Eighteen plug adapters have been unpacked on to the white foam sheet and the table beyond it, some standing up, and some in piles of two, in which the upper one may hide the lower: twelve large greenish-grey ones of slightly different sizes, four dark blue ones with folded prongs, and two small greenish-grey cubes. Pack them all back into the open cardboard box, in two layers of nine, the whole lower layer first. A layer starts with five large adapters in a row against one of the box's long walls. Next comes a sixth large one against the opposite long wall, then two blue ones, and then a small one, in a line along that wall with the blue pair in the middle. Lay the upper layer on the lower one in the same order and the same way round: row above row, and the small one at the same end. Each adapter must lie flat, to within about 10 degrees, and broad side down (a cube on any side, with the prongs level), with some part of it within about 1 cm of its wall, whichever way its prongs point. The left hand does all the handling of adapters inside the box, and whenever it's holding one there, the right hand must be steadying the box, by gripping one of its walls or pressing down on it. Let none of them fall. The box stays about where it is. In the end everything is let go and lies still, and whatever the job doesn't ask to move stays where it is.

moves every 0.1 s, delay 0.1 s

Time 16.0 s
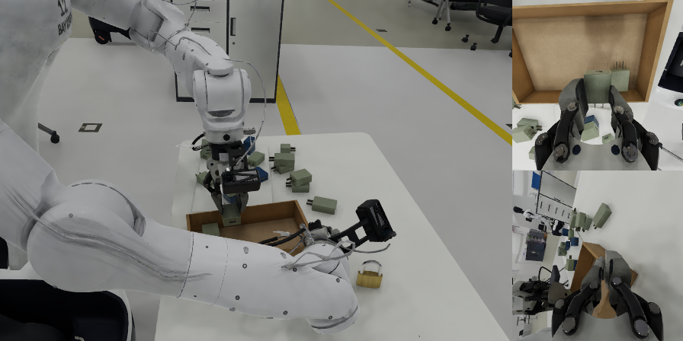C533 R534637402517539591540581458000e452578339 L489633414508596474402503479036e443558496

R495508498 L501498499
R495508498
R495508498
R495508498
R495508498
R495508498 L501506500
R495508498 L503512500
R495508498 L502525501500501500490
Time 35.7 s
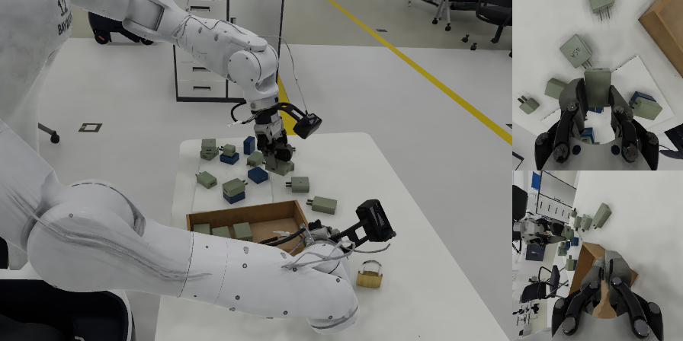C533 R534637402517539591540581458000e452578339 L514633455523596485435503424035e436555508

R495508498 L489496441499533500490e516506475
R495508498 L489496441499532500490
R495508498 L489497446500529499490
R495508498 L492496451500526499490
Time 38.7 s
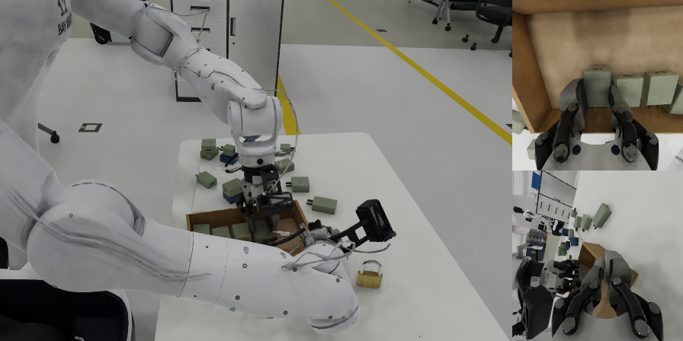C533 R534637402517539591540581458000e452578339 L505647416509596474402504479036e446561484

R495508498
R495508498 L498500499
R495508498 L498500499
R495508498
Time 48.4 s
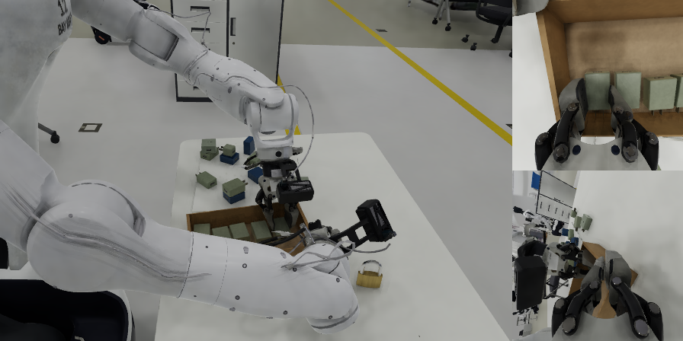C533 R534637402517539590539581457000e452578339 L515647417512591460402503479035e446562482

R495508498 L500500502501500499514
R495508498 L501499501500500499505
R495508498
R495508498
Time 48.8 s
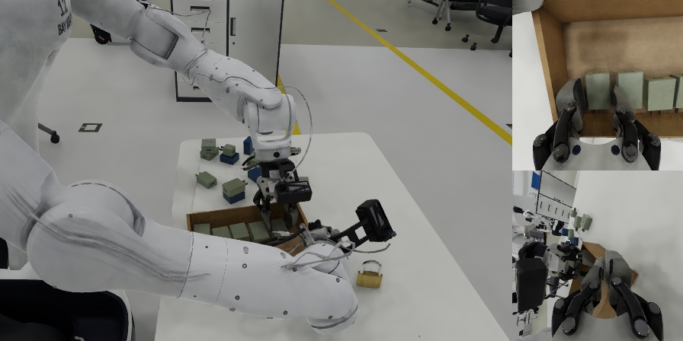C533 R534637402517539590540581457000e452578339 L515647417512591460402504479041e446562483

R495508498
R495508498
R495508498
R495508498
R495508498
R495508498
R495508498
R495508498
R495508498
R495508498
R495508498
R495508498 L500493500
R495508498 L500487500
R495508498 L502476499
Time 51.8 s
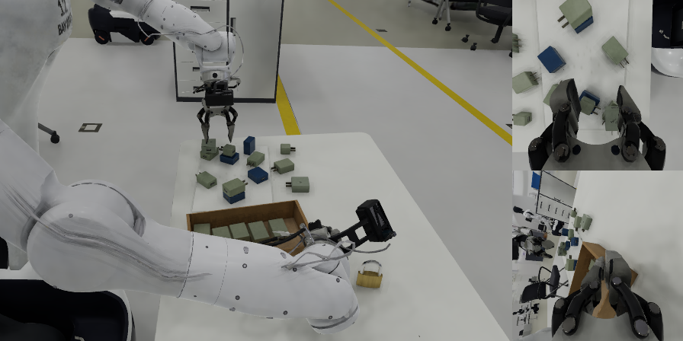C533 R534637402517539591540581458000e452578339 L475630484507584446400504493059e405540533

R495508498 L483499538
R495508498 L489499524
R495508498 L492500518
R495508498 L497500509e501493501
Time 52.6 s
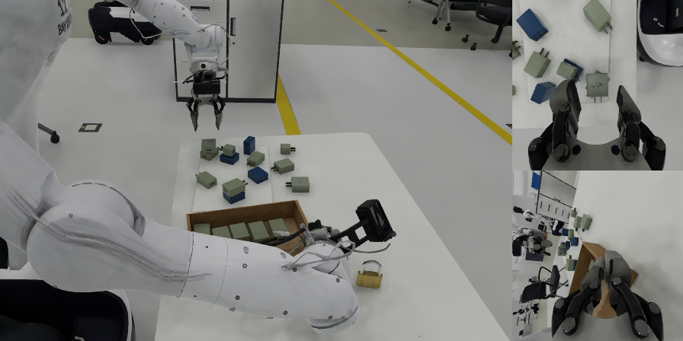C533 R534637402517539591540581458000e452578339 L468630499507584446400503493059e399533536

R495508498 L502499500
R495508498
R495508498
R495508498
R495508498 L501506500
R495508498 L501512500
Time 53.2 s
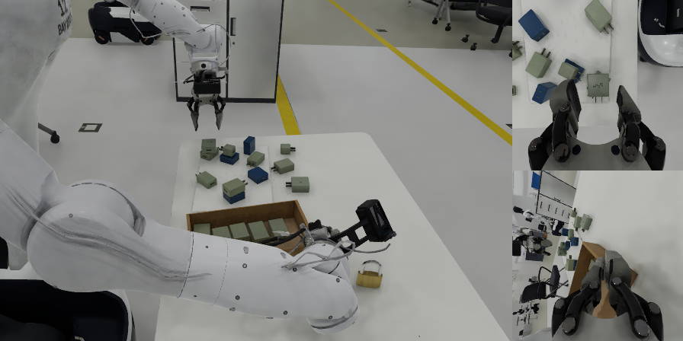C533 R534637402517539591540581458000e452578339 L468630499508584446400504492059e400534536

R495508498 L500523499
R495508498 L499531498
R495508498 L498526498
R495508498 L498517498
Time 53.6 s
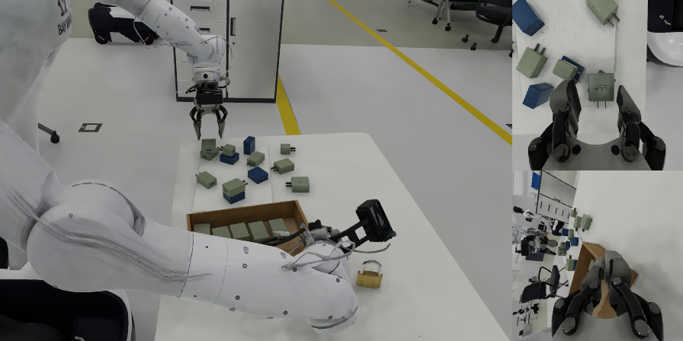C533 R534637402517539591540581458000e452578339 L469638499508584446400505492059e403537534

R495508498 L499508499500500501467
R495508498 L498504499500500501467e505497500
R495508498 L498502500500500501479e504496500
R495508498 L499501501500500500485
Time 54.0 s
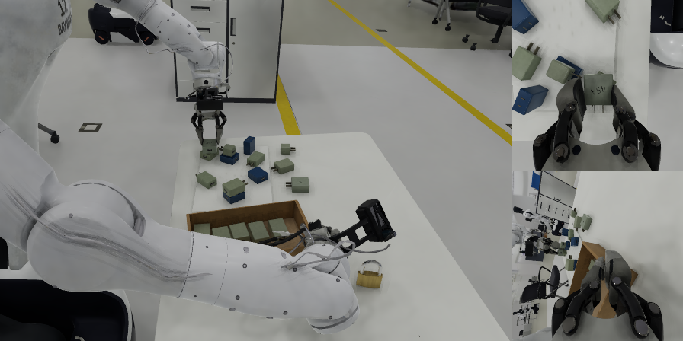C533 R534637402517539591540581458000e452578339 L469641498508583445400504491042e405538534

R495508498 L499501501500500500485
R495508498 L498501501501500501485
R495508498 L498501501
R495508498
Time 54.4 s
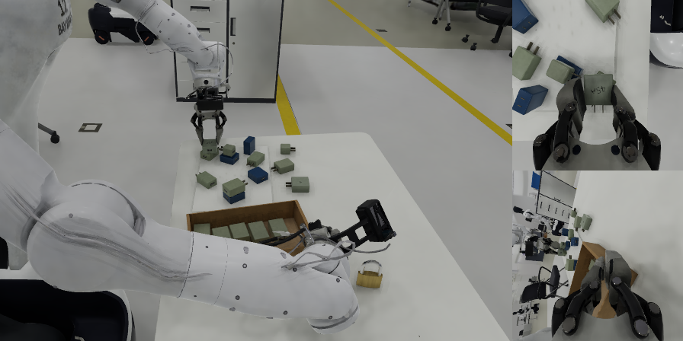C533 R534637402517539591540581458000e452578339 L469641498508584446400504491042e405538534

R495508498
R495508498
R495508498
R495508498
R495508498
R495508498
R495508498 L499495500
R495508498 L499488499
R495508498 L503477486
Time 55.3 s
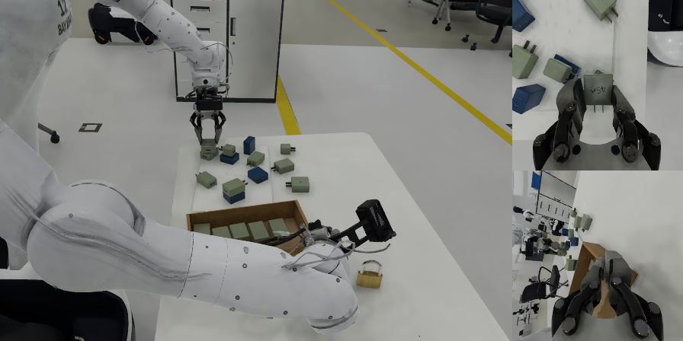C533 R534637402517539591540581458000e452578339 L468640498506584447400502492042e405537534

R495508498 L508469475
R495508498 L511475455498499498490
R495508498 L511485442499498498490
R495508498 L509492432
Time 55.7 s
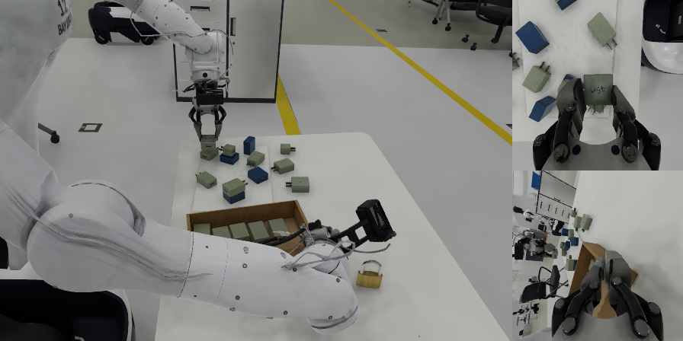C533 R534637402517539591540581458000e452578339 L470633487508585448401502489042e403535535

R495508498 L509495429498499499490
R495508498 L511496429497499499490
R495508498 L509496429498499499490
R495508498 L509496429
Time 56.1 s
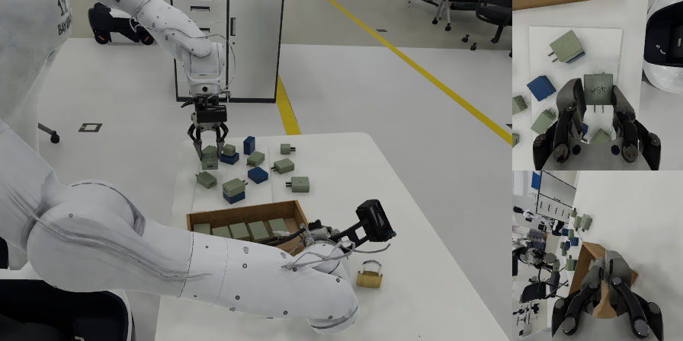C533 R534637402517539591540581458000e452578339 L474632461510585448401503485042e411541531

R495508498 L508495427498499499490
R495508498 L509496428497499499490
R495508498 L507496428497499500490
R495508498 L508497428
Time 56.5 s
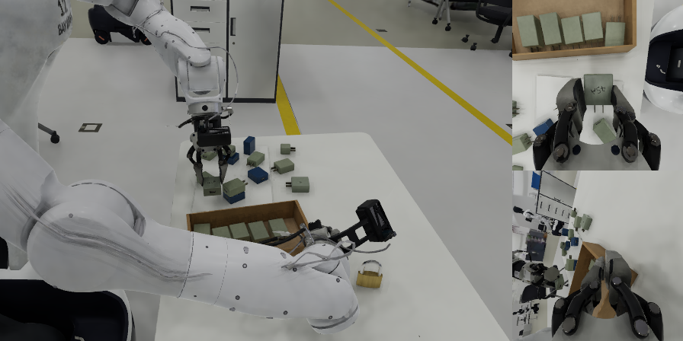C533 R534637402517539591540581458000e452578339 L477632435513584448402503482042e422549523

R495508498 L507496428498499499490
R495508498 L507496432
R495508498 L505496436498500500490
R495508498 L505497449e515520464
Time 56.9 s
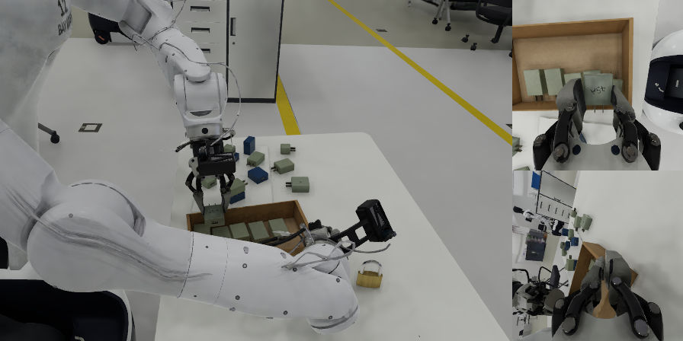C533 R534637402517539591540581458000e452578339 L481633410515584448402504479042e433557509

R495508498 L504496459e509517470
R495508498 L503497471
R495508498 L502496478
R495508498 L502497488
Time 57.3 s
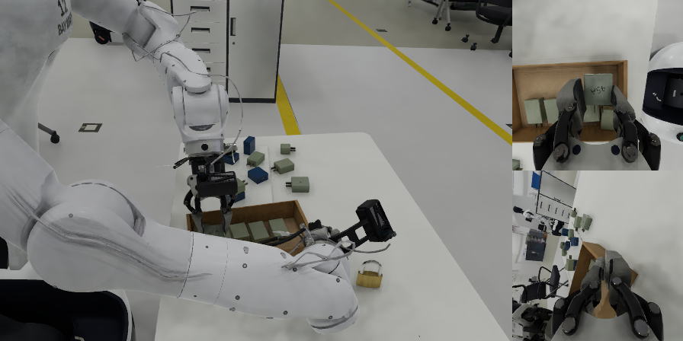C533 R534637402517539591540581458000e452578339 L482632396514584447402504480042e438563498

R495508498 L502497494
R495508498 L502497498
R495508498 L502497498
R495508498 L502497498
R495508498 L502497498
R495508498 L501498499
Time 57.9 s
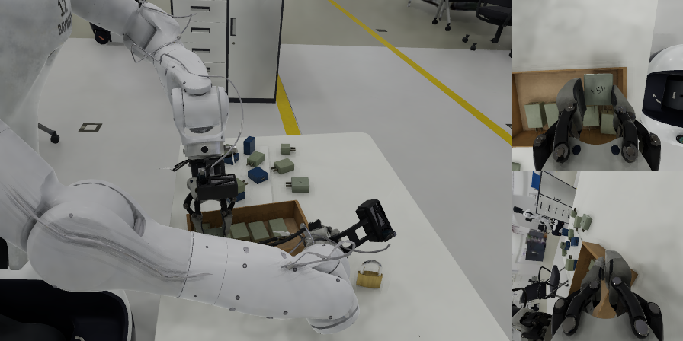C533 R534637402517539591540581458000e452578339 L482632394514584447402504480042e439563496

R495508498
R495508498
R495508498
R495508498
R495508498 L501505500
R495508498 L501510501
R495508498 L500522502
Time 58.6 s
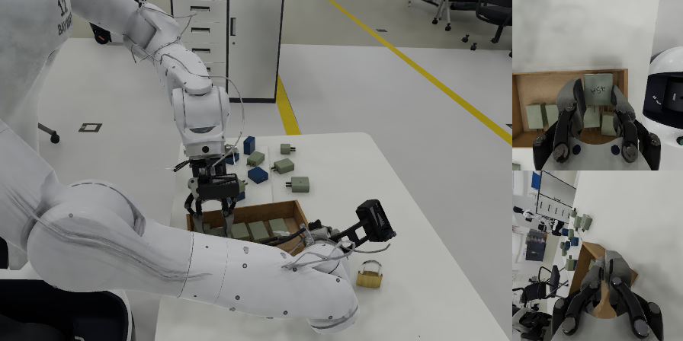C533 R534637402517539591540581458000e452578339 L483632394515583446402504479042e438564496

R495508498 L499531502501500501490
R495508498 L498532502
R495508498 L497527500
R495508498 L497518499
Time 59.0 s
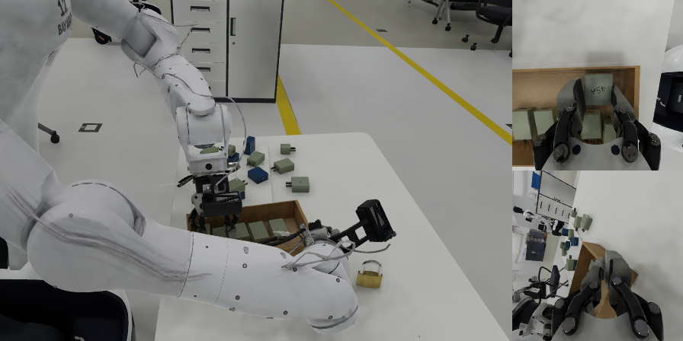C533 R534637402517539591540581458000e452578339 L483644394515583447402504479042e437566493

R495508498 L498512498
R495508498 L499506498
R495508498 L498503500
R495508498 L498502500500500500514
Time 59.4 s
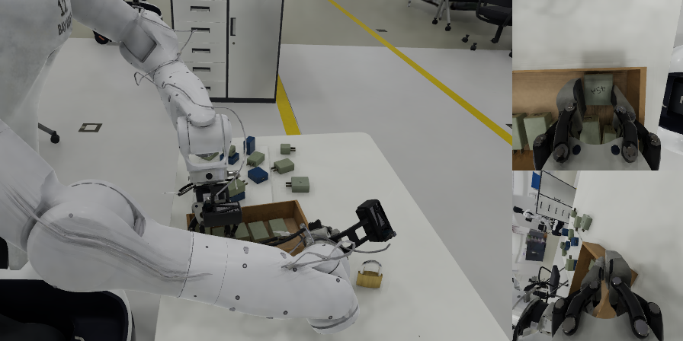C533 R534637402517539591540581458000e452578339 L483647393514583447402503479042e437568492

R495508498 L499502500500500500505
R495508498
R495508498
R495508498
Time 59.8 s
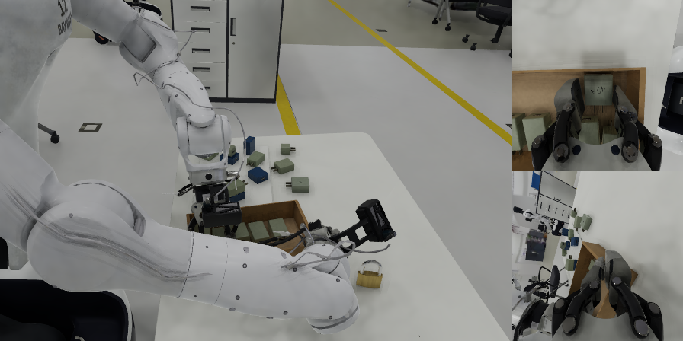C533 R534637402517539591540581458000e452578339 L483647393514583447402503478047e437568492

R495508498
R495508498
R495508498
R495508498
R495508498
R495508498
R495508498
R495508498
R495508498
R495508498
R495508498 L500493501
R495508498 L500487501
R495508498 L502475501
R495508498 L503468501
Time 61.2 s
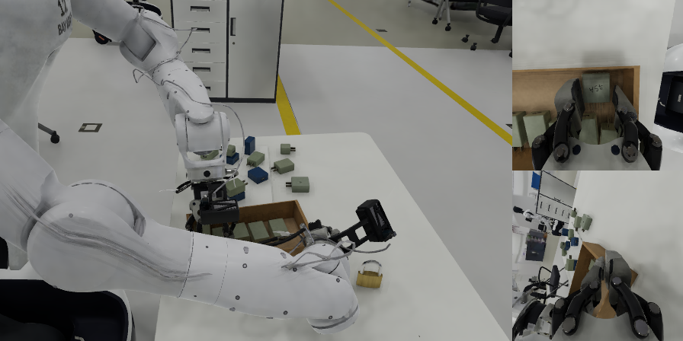C533 R534637402517539591540581458000e452578339 L482643394513584447402502479047e437566494

R495508498 L507471511501497499500
R495508498 L510478523501495499500
R495508498 L515488542502493500500
R495508498 L519494556503491500500
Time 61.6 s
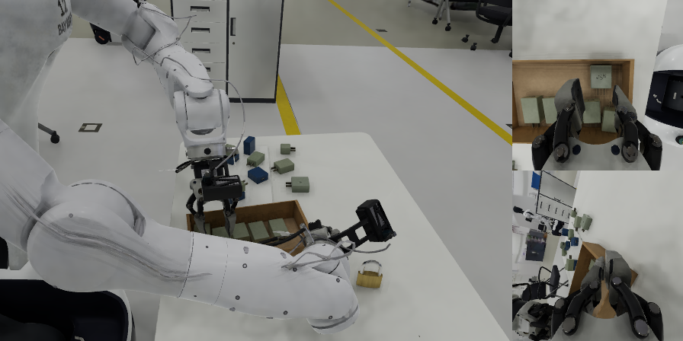C533 R534637402517539591540581458000e452578339 L484634402516584449403503474047e435563501

R495508498 L521499566504489500507e479491533
R495508498 L520500567504488501507e477492531
R495508498 L518502568504487502507
R495508498 L517502567504487502500
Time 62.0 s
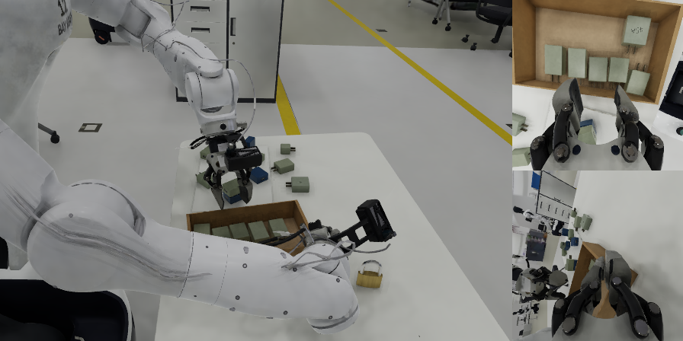C533 R534637402517539591540581458000e452578339 L491634424522587456408503461053e429559511

R495508498 L519501568504487502500
R495508498 L519501568504488502500
R495508498 L519501564504489501500
R495508498 L518499559503490501500e487494512
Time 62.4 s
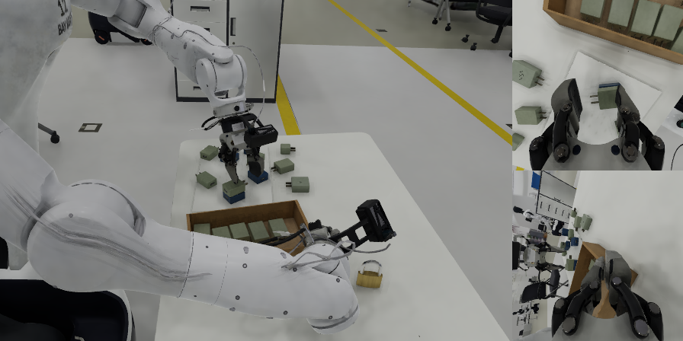C533 R534637402517539591540581458000e452578339 L497635450526590464415503447055e423554520

R495508498 L515499547502493501500e490496508
R495508498 L510501539501495501500
R495508498 L506500525
R495508498 L506498518
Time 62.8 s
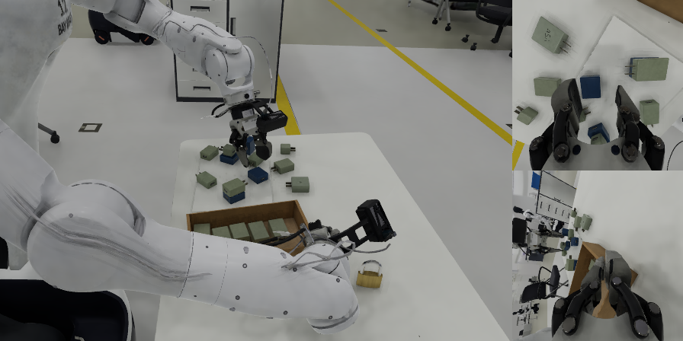C533 R534637402517539591540581458000e452578339 L502636468527591469420503441055e420552523

R495508498 L505497508
R495508498 L504498504
R495508498 L502498501
R495508498 L502497500
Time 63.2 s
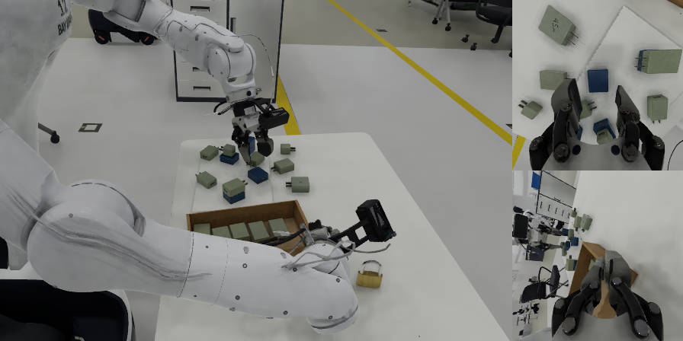C533 R534637402517539591540581458000e452578339 L503636471527591469420503440055e419551523

R495508498 L502497500
R495508498 L502498500
R495508498 L501498500
R495508498
R494508498
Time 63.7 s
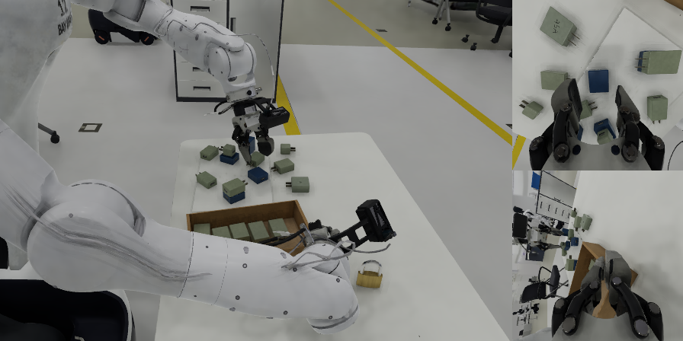C533 R534637402517539591540581458000e452578339 L503635471527591469420503440055e420551523

R495508498
R495508498
R495508498 L500506500
R495508498 L500513500500499499500
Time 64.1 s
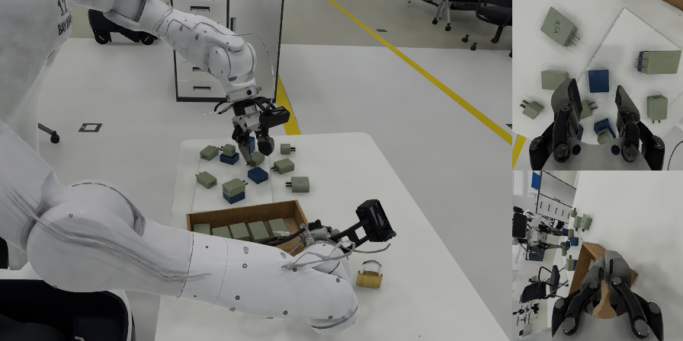C533 R534637402517539590540581458000e452578339 L503635471528591469420503440055e420552523

R495508498 L499524499
R495508498 L497533499
R495508498 L497527499
R495508498 L497519498
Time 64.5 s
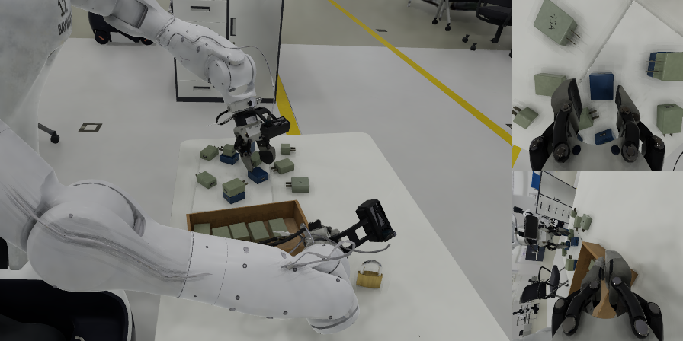C533 R534637402517539590540581457000e452578339 L504645471529591469421504439055e420555521

R495508498 L498509498500500501468
R495508498 L497505499500500501468
R495508498 L498503499500500501479
R495508498 L498503499500500500486
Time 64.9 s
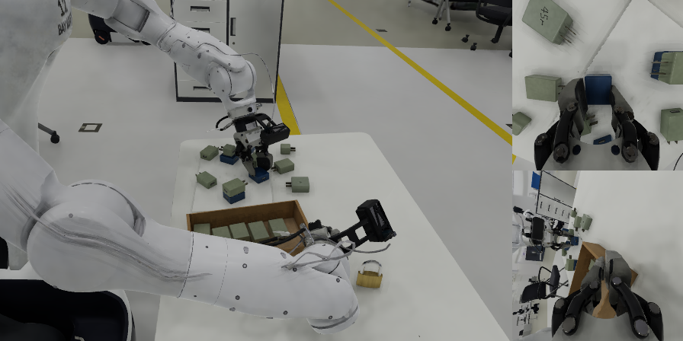C533 R534637402517539590540581457000e452578339 L504646471529591469421504439037e421556520

R495508498 L498502499500500500486
R495508498 L497503500500500501486
R495508498 L498503501
R495508498 L498502500
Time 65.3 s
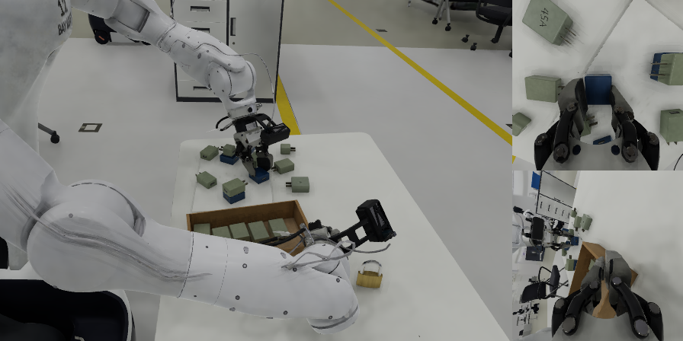C533 R534637402517539590540581457000e452578339 L504646471529590469421504439037e421556520

R495508498 L498502500
R495508498 L498502501
R495508498 L498502501
R495508498 L498502500
R495508498 L498502500
R495508498 L498502501
R495508498 L498496500
R495508498 L498489500
R495508498 L500473496
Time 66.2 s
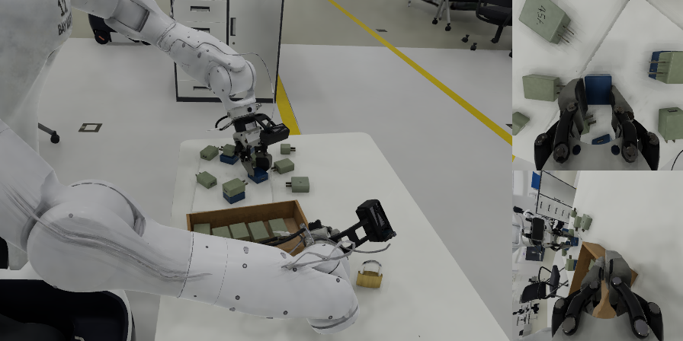C533 R534637402517539590540581457000e452578339 L503646471527591469421503439037e421555520

R495508498 L503459491500501498490
R495508498 L502462471500505498490
R495508498 L499472455500509498490
R495508498 L496484438499512499490
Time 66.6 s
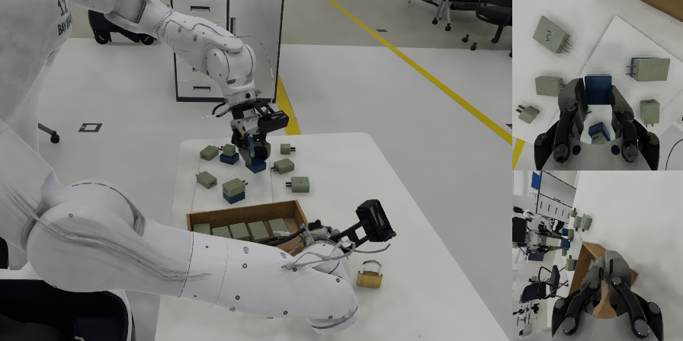C533 R534637402517539590540581457000e452578339 L502633461525591469417504444037e423553520

R495508498 L494493432499513499490
R495508498 L493497429499514499490e521520470
R495508498 L493498428499514499490e521521465
R495508498 L493498427498513500490
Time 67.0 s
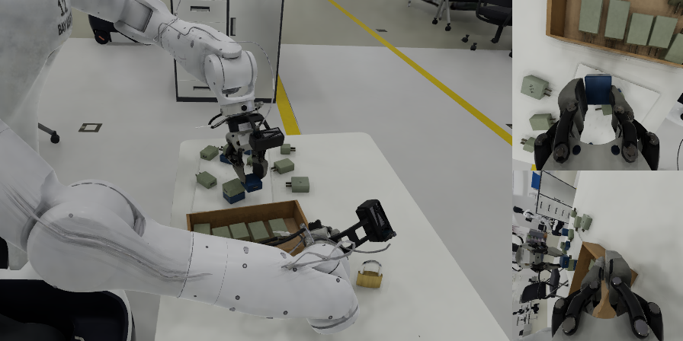C533 R534637402517539590540581457000e452578339 L499632435520592465408504460037e431558510

R495508498 L492499428498513500490
R495508498 L494498433499512499490
R495508498 L494497438499511499490
R495508498 L495497449499508499490
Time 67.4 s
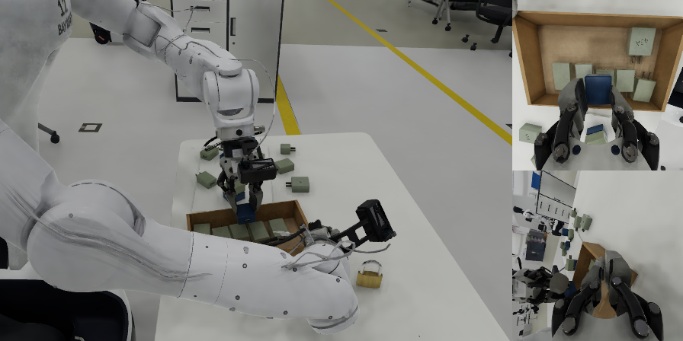C533 R534637402517539590540581457000e452578339 L496633412514591462404503474037e438563497

R495508498 L497497458499504499490
R495508498 L499498472
R495508498 L499497481
R495508498 L501498492
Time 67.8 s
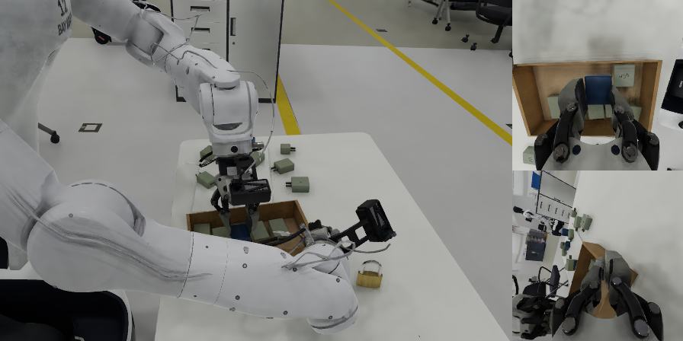C533 R534637402517539590540581457000e452578339 L494633397512591460402503479037e442565487

R495508498 L502498497e499503496
R495508498 L503499500e498503497
R495508498 L501499498
R495508498 L500499499
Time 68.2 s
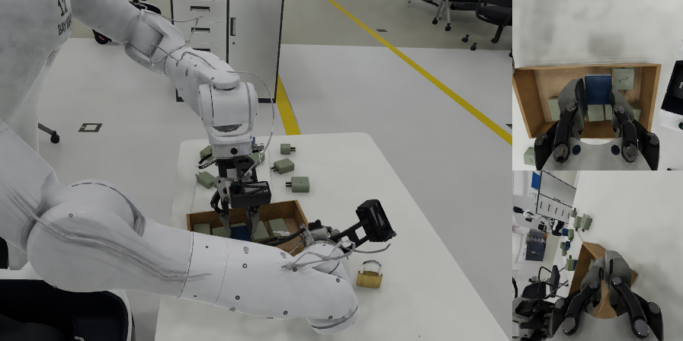C533 R534637402517539590540581457000e452578339 L494633396512591460402504479037e442565486

R495508498 L501498499
R495508498 L501498500
R495508498
R495508498
R495508498
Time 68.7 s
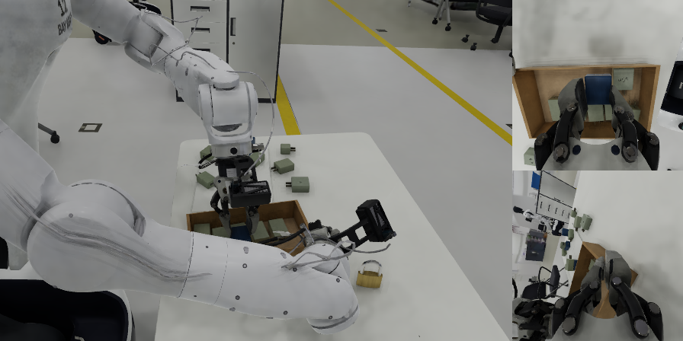C533 R534637402517539590540581458000e452578339 L494632396512591460402504479037e442566485

R495508498
R495508498 L502506500
R495508498 L503512501
R495508498 L501524501
R495508498 L499533500501501501490
R495508498 L496531500
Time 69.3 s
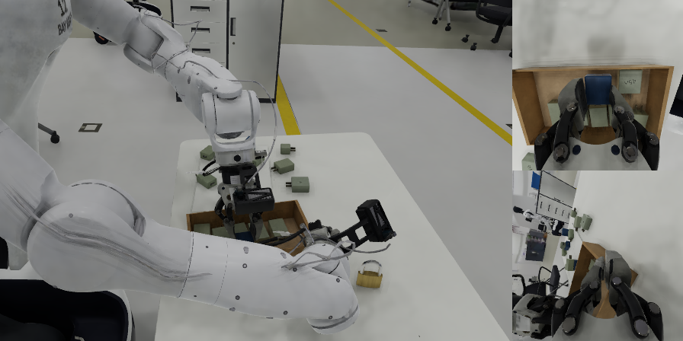C533 R534637402517539590540581458000e452578339 L496640397513591460402505479037e441567484

R495508498 L495524498
R495508498 L490513496
R495508498 L485506495
R495508498 L486502495
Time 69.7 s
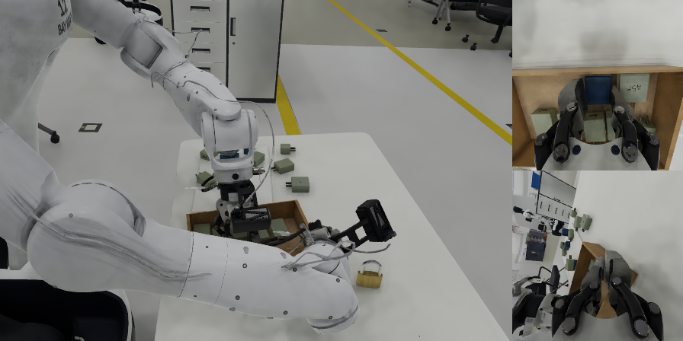C533 R534637402517539590540581458000e452578339 L494646396512591460402504479037e440569482

R495508498 L489504498
R495508498 L494503499
R495508498 L497502500
R495508498 L498501500500500500514
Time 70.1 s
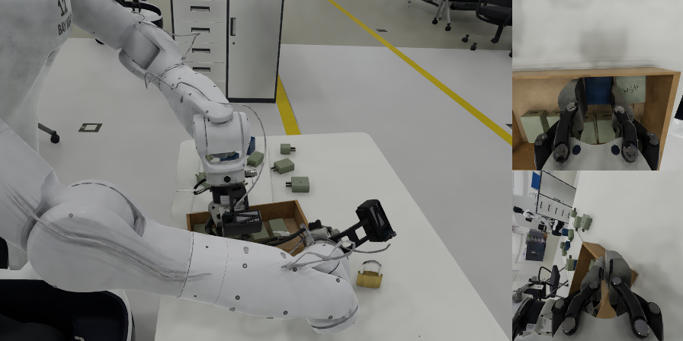C533 R534637402517539590540581458000e452578339 L491647395512591460402504479037e439570482

R495508498 L498501500500500500505
R495508498 L499501500
R495508498
R495508498
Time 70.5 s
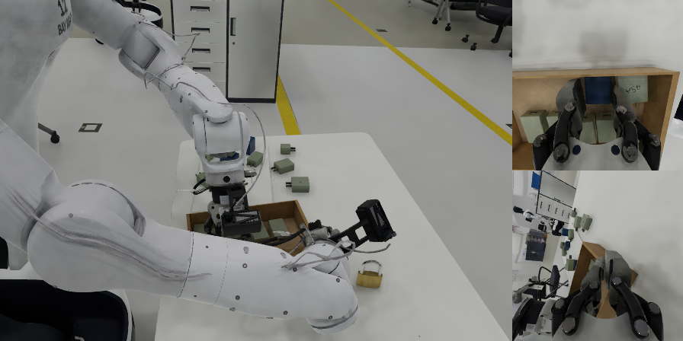C533 R534637402517539590540581458000e452578339 L491647395512591460402504479042e439570482

R495508498
R495508498
R495508498
R495508498
R495508498
R495508498
R495508498
R495508498
R495508498
R495508498
R495508498 L498494498
R495508498 L496488496
R495508498 L497477496
R495508498 L500468499
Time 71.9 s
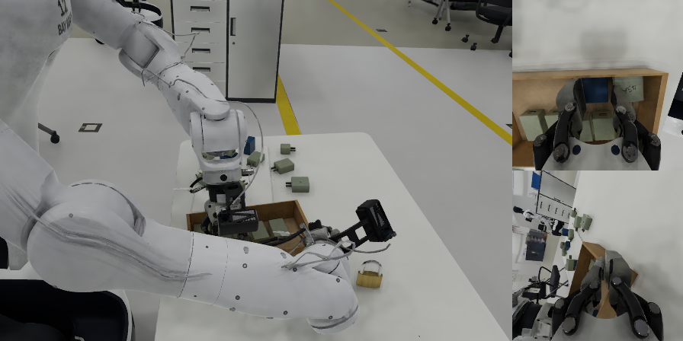C533 R534637402517539590540581458000e452578339 L489644394511591461402503480042e439569483

R495508498 L504470515500503500500
R495508498 L506477531501505500500
R495508498 L509488553504507499500
R495508498 L508493564505509499500
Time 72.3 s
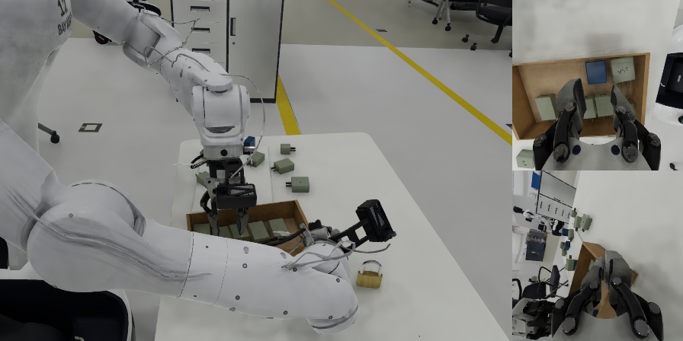C533 R534637402517539590540581458000e452578339 L489634404507592461401503488042e439565492

R495508498 L510496571506510499500
R495508498 L510496572506511499500e491483533
R494508498 L510497572506511499500e491482531
R494508498 L509497572506511499500
